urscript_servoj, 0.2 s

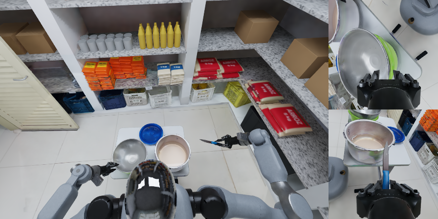R joints -119 10 81 93 31 5 -75, 385 -423 210, 29 60 -75, 96 -19 23, 20. L joints 147 -31 -92 -136 23 -24 49, 283 299 138, 38 -37 -85, -60 60 -53, 39. Camera -75 -36 1205, 63 -2 -78, -6 -100 -2
servoj([-2.0713, 0.1688, 1.4059, 1.6291, 0.5496, 0.0921, -1.3123]) # right
rq_move(206) # right
servoj([2.5633, -0.5494, -1.6107, -2.3817, 0.3933, -0.4161, 0.8626]) # left
rq_move(158) # left

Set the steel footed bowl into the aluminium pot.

rq_move(255) # right
servoj([2.5608, -0.5292, -1.5982, -2.3706, 0.3927, -0.4048, 0.8615]) # left
rq_move(255) # left
